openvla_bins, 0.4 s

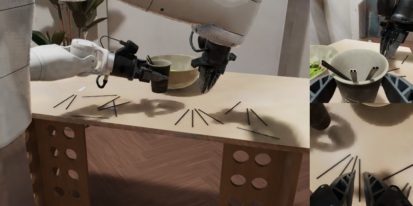R 155 -42 1078, -14 78 61, 87 -19 45, 15. L 20 -89 1122, 95 18 25, 16 38 -91, 63. Camera 450, 0 -92 -38

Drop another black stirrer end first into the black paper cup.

130 144 134 125 129 128 48 128 128 128 128 128 128 159
